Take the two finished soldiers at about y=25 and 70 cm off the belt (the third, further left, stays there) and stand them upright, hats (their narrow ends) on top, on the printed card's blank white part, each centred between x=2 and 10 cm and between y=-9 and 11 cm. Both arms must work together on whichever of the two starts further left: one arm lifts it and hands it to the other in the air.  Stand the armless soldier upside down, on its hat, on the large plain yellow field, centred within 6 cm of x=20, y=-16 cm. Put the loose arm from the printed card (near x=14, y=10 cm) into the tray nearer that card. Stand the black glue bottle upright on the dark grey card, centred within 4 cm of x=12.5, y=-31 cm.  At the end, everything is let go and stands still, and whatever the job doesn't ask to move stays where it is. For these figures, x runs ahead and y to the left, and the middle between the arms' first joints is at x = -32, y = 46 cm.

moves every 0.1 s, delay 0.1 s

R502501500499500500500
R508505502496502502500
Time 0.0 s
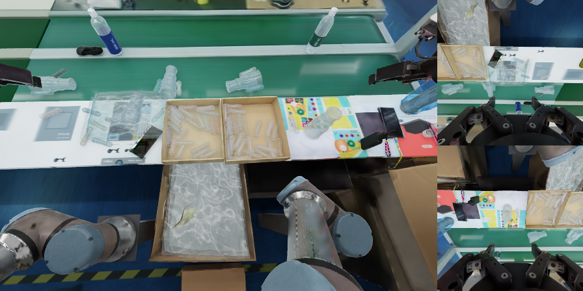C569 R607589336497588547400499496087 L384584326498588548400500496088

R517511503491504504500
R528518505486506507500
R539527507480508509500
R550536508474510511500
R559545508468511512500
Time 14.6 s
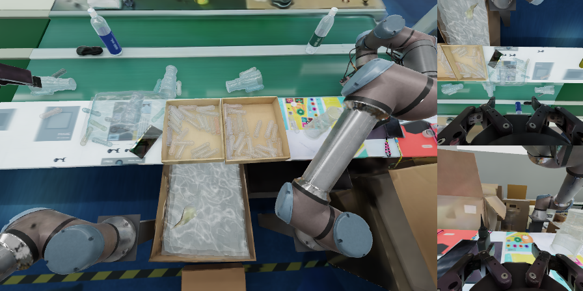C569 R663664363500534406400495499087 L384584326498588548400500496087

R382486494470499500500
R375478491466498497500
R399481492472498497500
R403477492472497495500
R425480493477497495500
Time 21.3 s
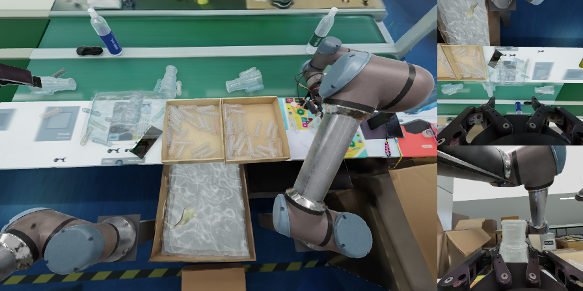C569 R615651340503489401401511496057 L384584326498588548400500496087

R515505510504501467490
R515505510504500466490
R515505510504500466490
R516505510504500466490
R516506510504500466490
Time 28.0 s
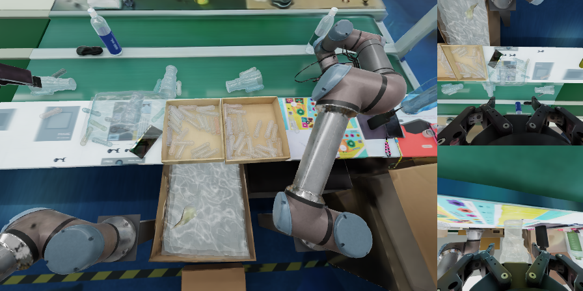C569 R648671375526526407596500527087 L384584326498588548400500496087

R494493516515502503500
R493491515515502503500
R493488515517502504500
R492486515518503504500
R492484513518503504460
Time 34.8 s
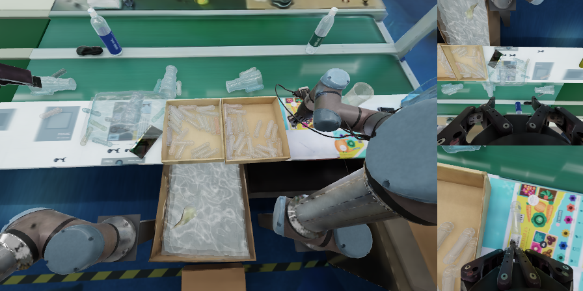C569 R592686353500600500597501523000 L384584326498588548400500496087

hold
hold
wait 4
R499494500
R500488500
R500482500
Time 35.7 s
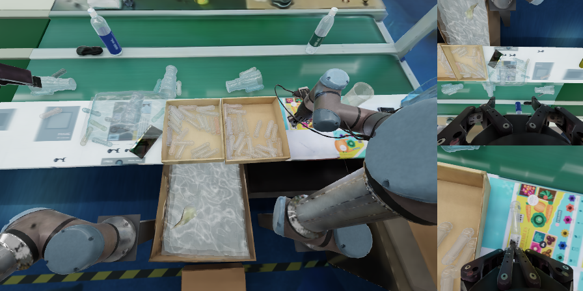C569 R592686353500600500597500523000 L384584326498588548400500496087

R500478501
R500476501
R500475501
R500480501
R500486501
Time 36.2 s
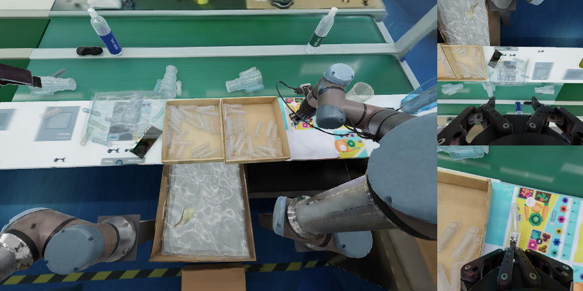C569 R592680352500600500597500523000 L384584326498588548400500496087

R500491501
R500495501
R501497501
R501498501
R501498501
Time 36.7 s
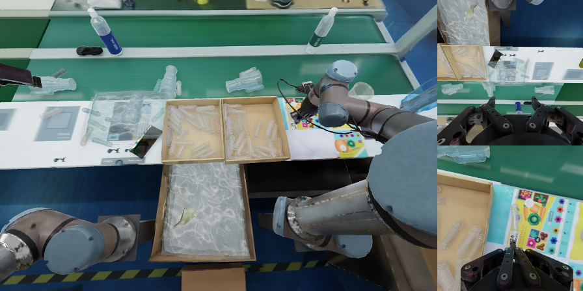C569 R592678352500600500597500523000 L384584326498588548400500496087

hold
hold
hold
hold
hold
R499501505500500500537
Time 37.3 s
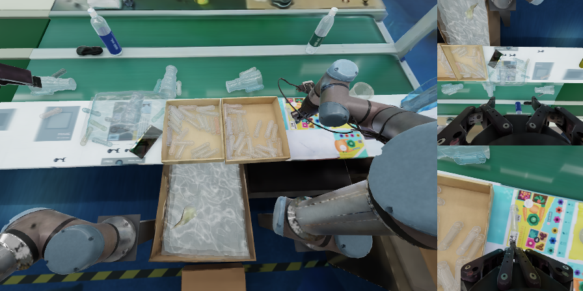C569 R592677353500600500597500523000 L384584326498588548400500496087

R498501511500500500537
R498501516500500500537
R497501518500500501537
R498501515500500501523
R498501514500500501509
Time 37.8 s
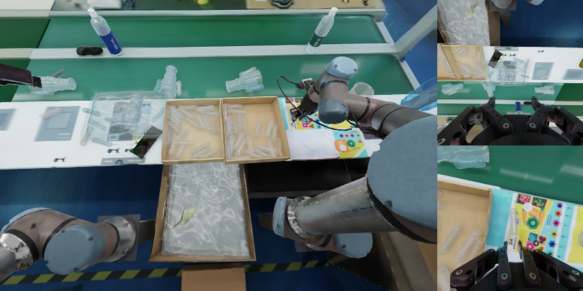C569 R592677356500600500597500523032 L384584326498588548400500496087

R498501514
R498501513
R498501513
R498501512
R498501512
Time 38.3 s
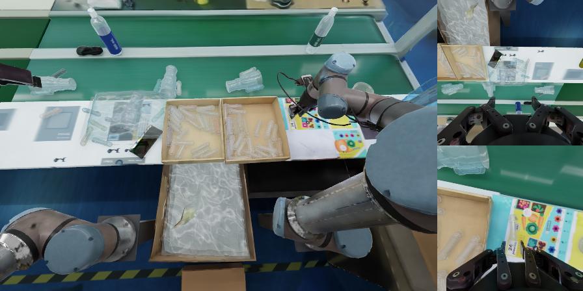C569 R592677360500600501597500523037 L384584326498588548400500496087

R498502510
R498502510
R498502509
R498502508
R498501507
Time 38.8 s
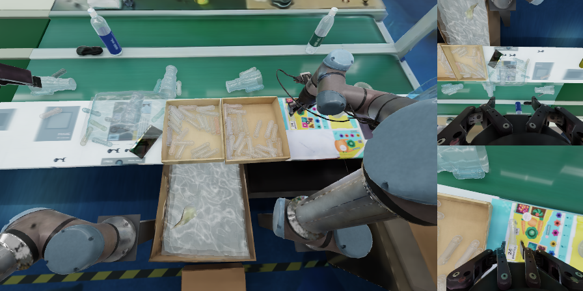C569 R591677364500600501597500523037 L384584326498588548400500496087

R498501507
R499501506
R499501505
R499502504
R499502504
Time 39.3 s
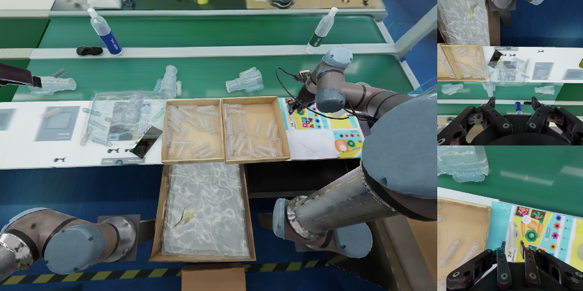C569 R591677366500600501597500523037 L384584326498588548400500496087

R499502504
R499502504
R498501504
R498501504
R498501503
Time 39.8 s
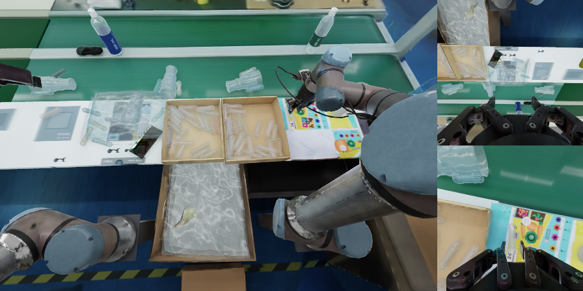C569 R591677367500600501597500523037 L384584326498588548400500496087

R499501503
R499502503
R499502504
R499502503
R499502502
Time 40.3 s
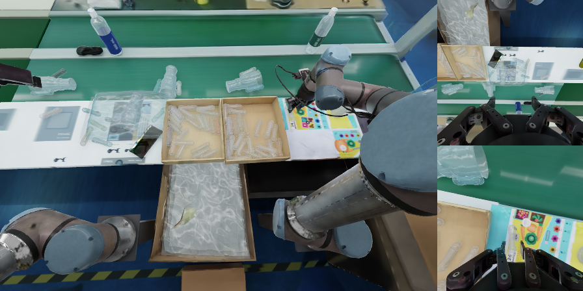C569 R590677368500600501597500523037 L384584326498588548400500496087

R499501501
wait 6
R500506500
R500511500
R500516500
R500519500
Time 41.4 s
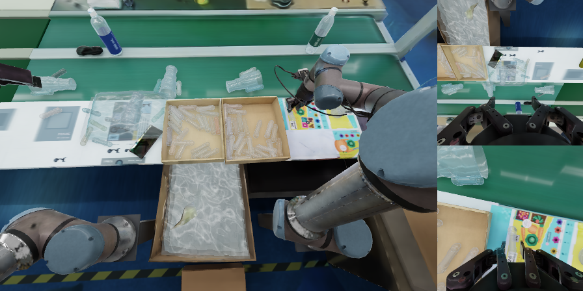C569 R590678369499600500597501523037 L384584326498588548400500496087

R500520499500499499500
R500520499
R500516499
R500514499
R500512499
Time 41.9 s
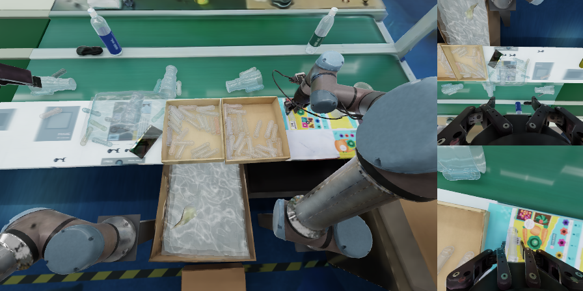C569 R590683369500600500597500523037 L384584326498588548400500496087

R500509499500500500463
R500506500500500500463
R500504500500500500463
R500502500
R500501500500500500476
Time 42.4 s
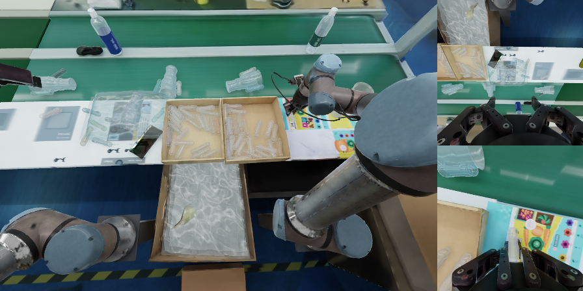C569 R590686369500600500597500523022 L384584326498588548400500496087

R500501499500500500480
R500501499500500500480
R500501499500500500480
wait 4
R500495499
R500489499
R500483499
R500478500
R501475501
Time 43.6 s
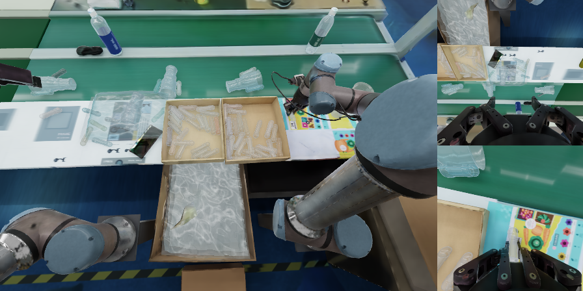C569 R590684368500600500597500523020 L384584326498588548400500496087

R500475501
R500480501
R500486501
R500491500
R501495500
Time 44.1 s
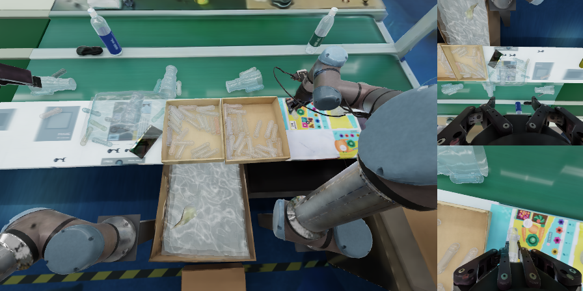C569 R590678368500600500597500523020 L384584326498588548400500496087

R501497500
R501498501
hold
hold
hold
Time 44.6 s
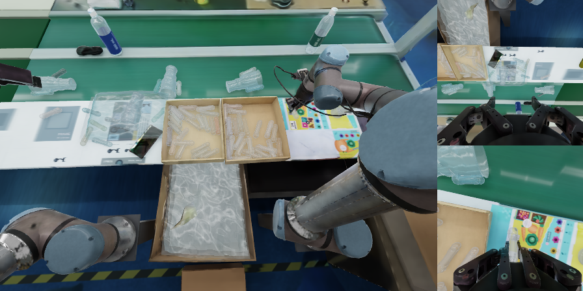C569 R590677369500600500597500523020 L384584326498588548400500496087

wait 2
R499495500500499500490
R499489500500498500490
R497484500500497500490
R496481500500496500490
R492480500500496500490
R489481500500496500490
R485484500500496500490
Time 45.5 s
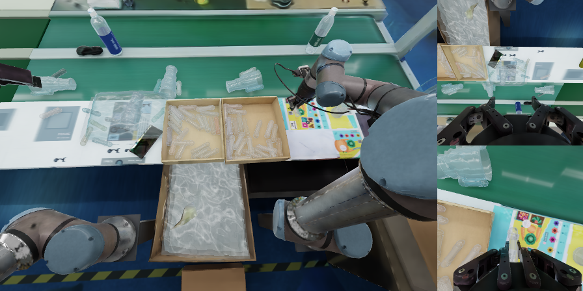C569 R589673369500600500597500526020 L384584326498588548400500496087

R482486500500496500490
R479490500499496500490
R478492501499496500490
R477495501500496500490
R477497501500496500490
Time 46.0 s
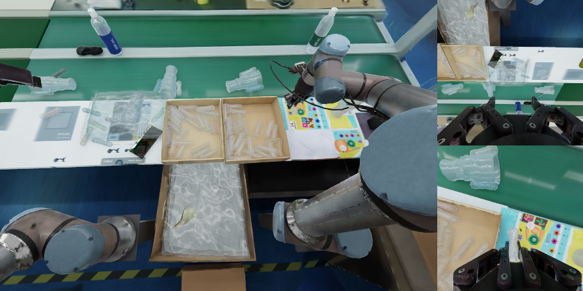C569 R584669369500600500595500530020 L384584326498588548400500496087

R477498501500496500490
R476499501500496500490
R476499501500496500490
R476500501500496500490
R476501500499495500490
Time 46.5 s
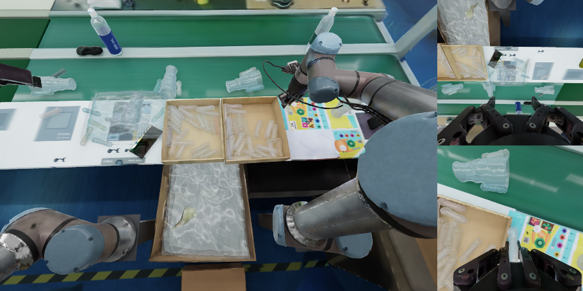C569 R577668369500600500594500534020 L384584326498588548400500496087

R476501500499495500490
R476502500499496500490
R476502501500496500490
R476502501500496500490
R476501501500496500490
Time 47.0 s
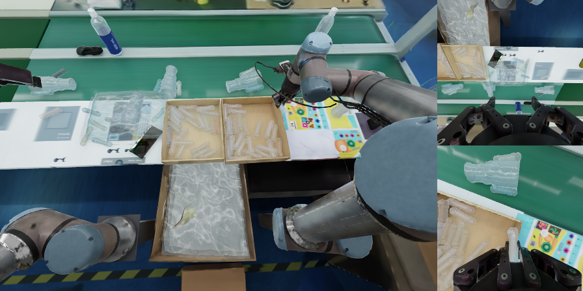C569 R570668369500600500592500539020 L384584326498588548400500496087

R476501501500496500490
R476501501500496500490
R476501501500496500490
R476502501499496500490
R476503501499496500490
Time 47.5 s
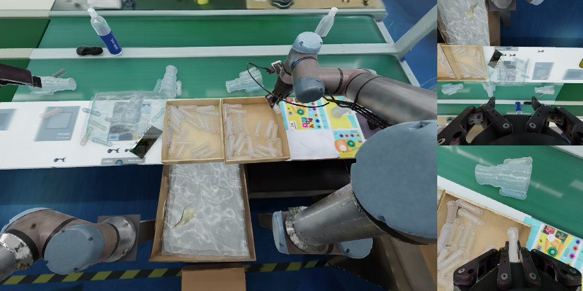C569 R563668369500600500591500542020 L384584326498588548400500496087

R476505500499496500490
R477507500499496500490
R478510500500496500490
R480513500500496500490
R482515501500496500490
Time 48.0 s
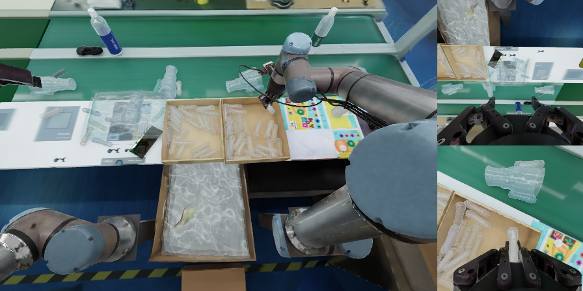C569 R556669369500600500589500546020 L384584326498588548400500496087

R485518501500496500490
R488521500500495500490
R491523499500495500490
R493524499499495500490
R495525499499496500490
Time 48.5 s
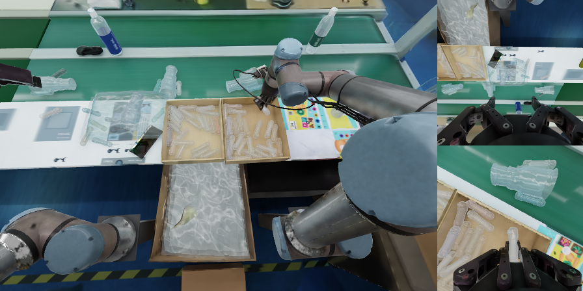C569 R552674370500600500586500550020 L384584326498588548400500496087

R497525499499496500490
R498525498499496500490
R499525498500496500490
R499520498500497500516
R499514498500498500516
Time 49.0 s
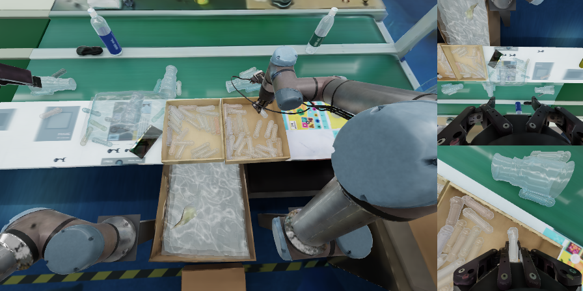C569 R552681370500600500584500554020 L384584326498588548400500496087

R499509498500498500516
R499506498499499500516
R499504498499499500511
R499503498
R499502499
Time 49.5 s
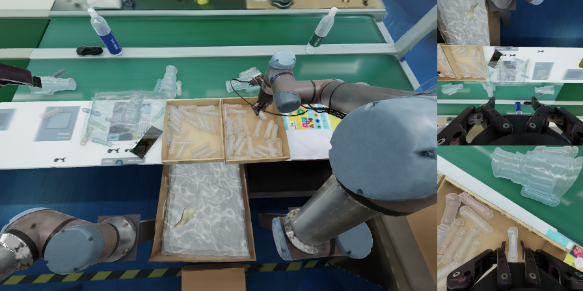C569 R552683370500600500583500555036 L384584326498588548400500496087

hold
hold
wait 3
R500493500
R500488500
R500482500
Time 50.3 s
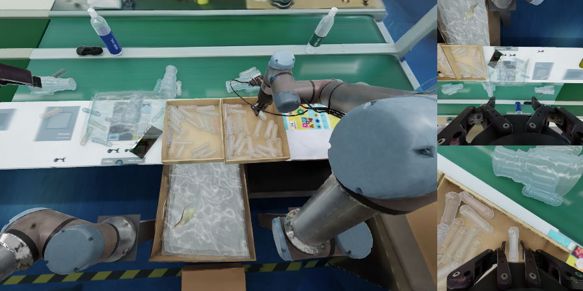C569 R551684369500600499583500556036 L384584326498588548400500496087

R500478501
R500476500501500500540
R500475500501500500540
R500474500501500500540
R500474500501500500540
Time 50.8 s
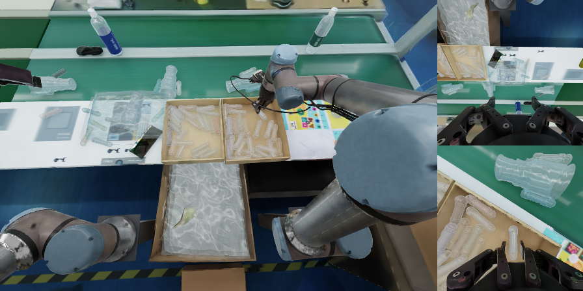C569 R551678369500600499583500556042 L384584326498588548400500496087

R501474500500500500538
R501474500500500500524
R501480500500500500512
R500486501500500500512
R500492501
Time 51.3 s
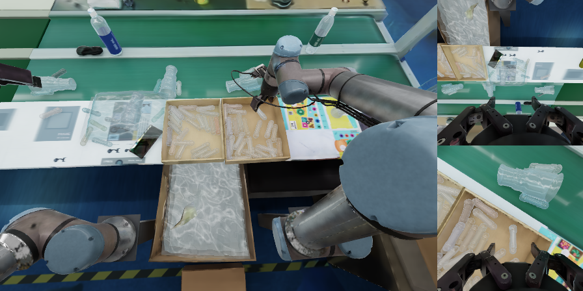C569 R551671369500600499583500556086 L384584326498588548400500496087

R500495501
R500497500
R501498500
hold
hold
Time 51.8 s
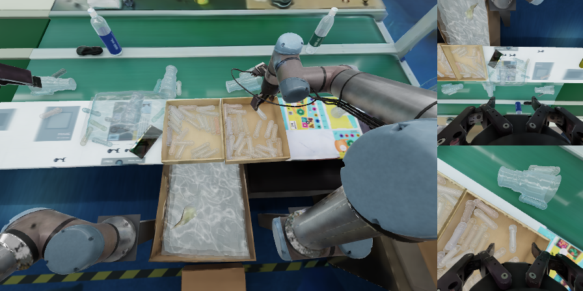C569 R551670369500600499583500556087 L384584326498588548400500496087

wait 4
R499500503500498499500
R496500512500491496500
R490499526499481492500
R483499542497469486500
R473499556496457481500
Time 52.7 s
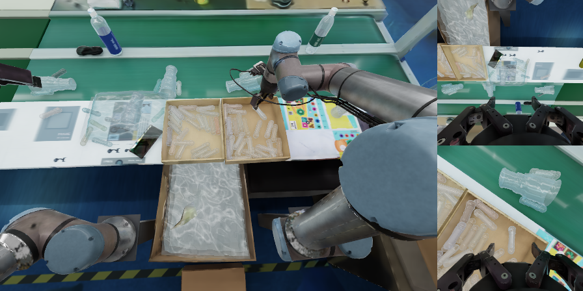C569 R551669372503600500579498561087 L384584326498588548400500496087

R463498567494447477500
R452499573492440474500
R441499575490436471500
R433500572488436470500
R429500565487439470500
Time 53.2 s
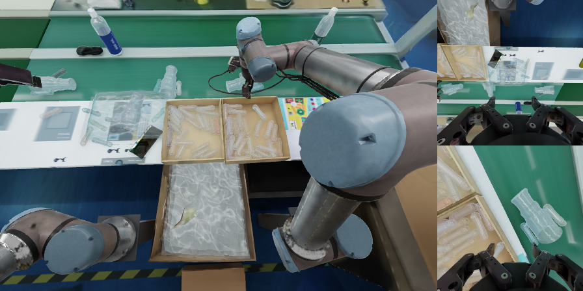C569 R539668391527596503534488593087 L384584326498588548400500496087

R430500555488445472500
R437501543489454476500
R450501531491465482500
R466501519494477488500
R479501511496487493500
